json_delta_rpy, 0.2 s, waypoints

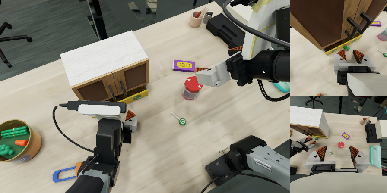R 239 -247 281, 70 6 -71, 9 -100 1, 108. L 317 25 50, 69 -42 -58, -53 -85 -1, 41. Camera 66 58 659, 41 -21 -89, -46 -89 0

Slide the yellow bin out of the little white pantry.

{"right": {"rotation": {"roll": 0.5, "pitch": 0.0, "yaw": -0.2}}, "left": {"position": {"x": 18.5, "y": -16.4, "z": -12.0}, "rotation": {"roll": -0.2, "pitch": -0.3, "yaw": 0.1}, "grip": 0.37}}
